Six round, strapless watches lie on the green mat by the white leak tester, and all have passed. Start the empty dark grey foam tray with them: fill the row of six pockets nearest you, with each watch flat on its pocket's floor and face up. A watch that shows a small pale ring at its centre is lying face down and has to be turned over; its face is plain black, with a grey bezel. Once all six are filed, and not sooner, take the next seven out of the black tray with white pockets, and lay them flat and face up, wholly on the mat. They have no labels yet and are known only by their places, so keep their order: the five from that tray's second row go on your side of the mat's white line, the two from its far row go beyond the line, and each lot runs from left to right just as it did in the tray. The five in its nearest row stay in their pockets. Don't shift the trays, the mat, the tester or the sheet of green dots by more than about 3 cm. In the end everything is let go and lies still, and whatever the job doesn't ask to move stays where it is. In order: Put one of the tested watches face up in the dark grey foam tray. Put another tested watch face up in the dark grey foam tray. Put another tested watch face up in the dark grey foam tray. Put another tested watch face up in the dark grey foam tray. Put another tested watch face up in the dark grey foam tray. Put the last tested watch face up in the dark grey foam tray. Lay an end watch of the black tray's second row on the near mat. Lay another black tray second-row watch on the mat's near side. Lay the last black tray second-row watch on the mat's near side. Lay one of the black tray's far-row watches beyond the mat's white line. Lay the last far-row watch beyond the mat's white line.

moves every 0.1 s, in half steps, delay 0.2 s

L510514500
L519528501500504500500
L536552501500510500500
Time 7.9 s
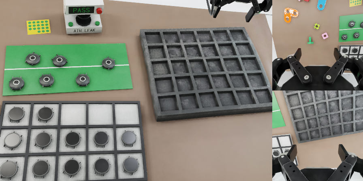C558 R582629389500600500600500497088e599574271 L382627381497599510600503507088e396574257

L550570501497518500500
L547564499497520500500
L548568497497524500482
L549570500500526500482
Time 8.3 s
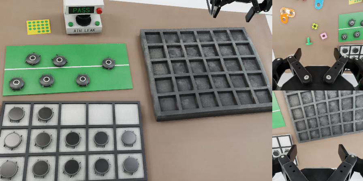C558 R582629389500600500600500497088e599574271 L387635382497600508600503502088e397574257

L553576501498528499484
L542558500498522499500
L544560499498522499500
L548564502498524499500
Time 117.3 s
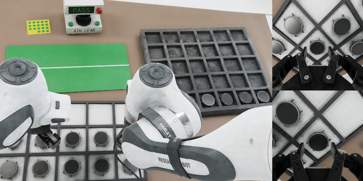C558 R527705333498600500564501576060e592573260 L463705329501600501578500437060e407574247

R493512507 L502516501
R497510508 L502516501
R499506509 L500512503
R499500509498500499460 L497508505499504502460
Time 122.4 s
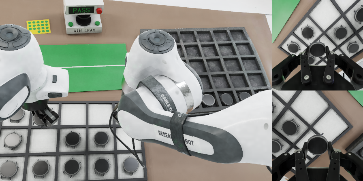C558 R522690347497600502566501575046e592573262 L462689342503600503577500436046e406574246

R492500587497498490490 L487500584495504507490
R490500598499496492490 L485500597497504508490
R494498579499496492490 L486498576497504508490
R493504583497496493490 L485504580497504508490
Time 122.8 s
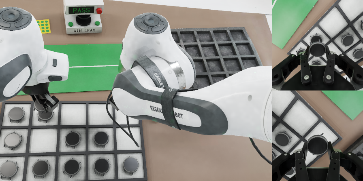C558 R520691358497600501566501575046e588575271 L461690352503600502577499436046e407575255

R494506589497498493490 L485508585497504508490
R491508599497498493490 L484510596498504506490
R496506578499498492490 L485508577498504506490
R494514581499496492490 L485516580497504505490
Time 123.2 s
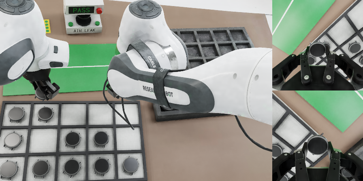C558 R518692369497600501567501575046e585578280 L460692363502600502577500436046e408577264

R493520583499496492490 L484522582498504506490
R492524592497496493490 L484526592498504506490
R492538595497498493490 L484540589498502506490
R493552593497498493490 L487554584498502506490
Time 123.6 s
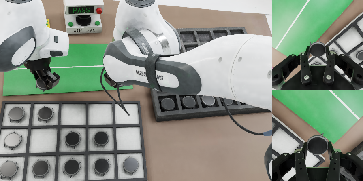C558 R516696380497600501566501575046e581583289 L458695372502600502577499436046e409580274

R497544571497498493490 L490544566498504506490
R500546549497496493490 L495544548499504504490
R503542531499496494490 L496540534
R504532522502496494490 L494532525502504504490
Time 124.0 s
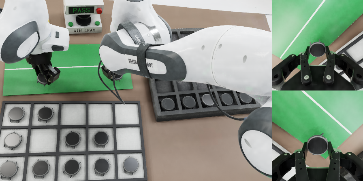C558 R514704389498600500567502574046e578590298 L457704380502600499577498436046e410584283

R506526519503496495490 L492524521504504505490
R506512519503498495490 L491512520504502505490
R506502516 L492502519504502505490
R506500516 L492496519504502505490
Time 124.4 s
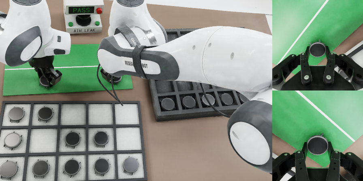C558 R514710390498600499566502575046e577592302 L458709381502600499577498436046e411586287

R506500516 L492494519504502505490
R506500516 L492494519504502505490
R506498516 L494496515
R504498515502498497514 L498496510500500503515
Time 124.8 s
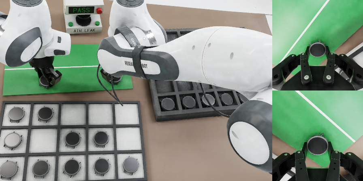C558 R514710390499600499566501575046e577593302 L457709382501600500576500435046e411587288

R502498511501500498514 L498498506499498502515
R501498506500502500514 L499500502499498502515
R502498501500502500510 L500500497497498500509
R500480497 L501484496
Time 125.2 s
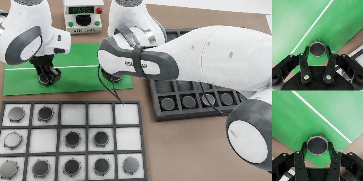C558 R515710392500600501565500576060e576593302 L457709384500600502576501434061e411587288

R497462493 L501470496
R501436474 L500444483
R508412450 L499424470
R518410422 L495418445
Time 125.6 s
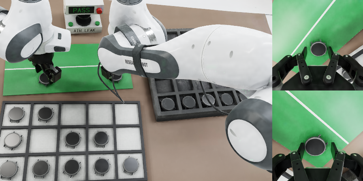C558 R514708393500600501566499576060e577592301 L456707385499600501576501435060e411586287

R524416400 L493418424
R530432381 L490424407
R530454394 L489446411
R531466387 L486460402
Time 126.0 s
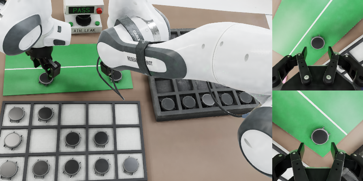C558 R515696387501600502565498576060e579587295 L456696381498600501576502434060e410583282

R530474381493502503500 L483470395
R528476373495502504500 L483474385
R526478391 L484476401
R524480390 L482480397
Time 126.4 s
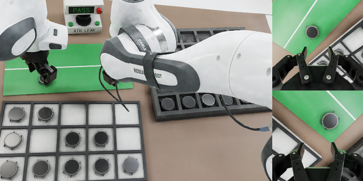C558 R517692375502600501565498576060e583581286 L455692371498600500576502435060e408579272

R522486386 L480486393
R519490376 L480492386
R516494394 L483494402502502494500
R513500399 L483500410505502493500
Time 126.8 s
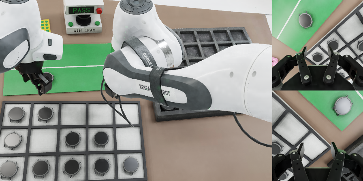C558 R519691363502600500565499576060e586577277 L453690360497600499577502436060e407576262

R510504409 L485506421505502493500
R508508415501502506500 L487510425503502492500
R508508423 L490510431503504492500
R507506434501502506500 L493508441503504492500
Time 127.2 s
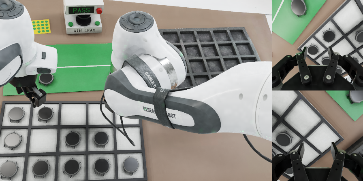C558 R519691352502600500564498577060e588575270 L451691351496600499577502436060e406575254

R505506445501504506500 L494508449503504492500
R505508452501504506500 L495508455503504492500
R503508458500504507500 L496508461503504492500
R502508460500502507500 L496508461503504492500
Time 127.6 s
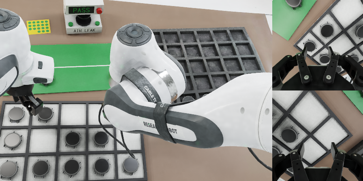C558 R518693347503600500564498577060e588574268 L449693347496600499577502436060e406574251

R502508460500502507500 L498506462503504492500
R502508460501504506500 L498506462504504491500
R502506462501504506500 L498504464504504491500
R504502466501504506500 L499500467503504492500
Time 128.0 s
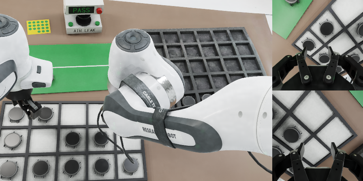C558 R517695345502600500564498577060e588574267 L449695345496600499577502436060e406574250

R505500472501502506500 L497496469503504492500
R508498474 L500494473503504492500
R508498474 L500496473503504492500
R508498474 L500496473503504492500
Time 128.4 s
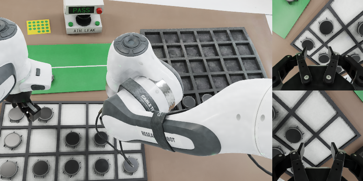C558 R517696344502600500564498577060e588574267 L449695345496600499577502436060e405574249

R508496474 L498496474505502493500
R509496477 L497496480
R510496482 L496496488
R510496490 L496498495
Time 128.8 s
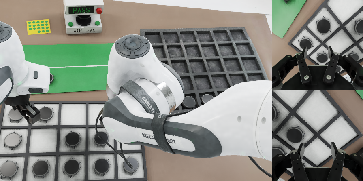C558 R517696342501600500565499576060e589574266 L449695342500600501576501435060e405574246

R505498496
L502502504
R498504503 L504504505
R497504505 L504504505
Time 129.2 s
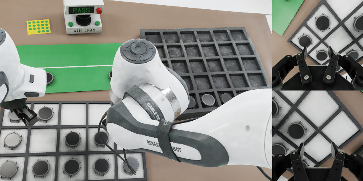C558 R518695340500600501566499576060e590573263 L448694340500600502576501435060e404574243

R497504505 L504504505
R497504505 L504504505
R497504505 L504504505
R497504505 L504504505
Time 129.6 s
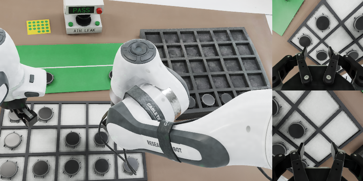C558 R518695340500600501565499576060e590573263 L448694340500600502576501435060e404574243

R497504505 L504504505
R495504504 L504504505
R495504504 L504502505
R495502504 L504500505
R495500504 L504498505
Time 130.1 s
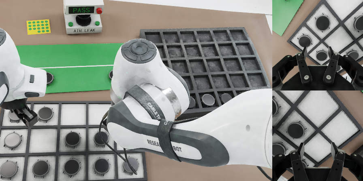C558 R518695340500600501565499576060e590574263 L448695340500600502576501435060e404574244

R496498502 L502498504
R496496502
hold
hold
